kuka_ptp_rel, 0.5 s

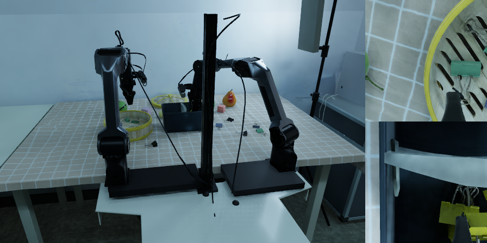R joints 30 124 -104 6 65 -63, 389 -34 82, 11 16 -98, 99 5 11, 36. L joints -5 107 -89 -1 64 73, 422 263 143, 23 -2 -97, -95 -22 -22, 48. Camera -801 186 565, 90 -13 -41, -14 -99 0

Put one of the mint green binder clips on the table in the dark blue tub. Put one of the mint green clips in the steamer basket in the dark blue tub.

R: PTP_REL {A1 -0.88, A2 -3.72, A3 -3.11, A4 0.24, A5 5.08, A6 -1.16}
R: GRIP(42.8)
L: PTP_REL {A1 2.11, A2 6.68, A3 -1.93, A4 -0.22, A5 -0.10, A6 1.93}
L: GRIP(47.7)
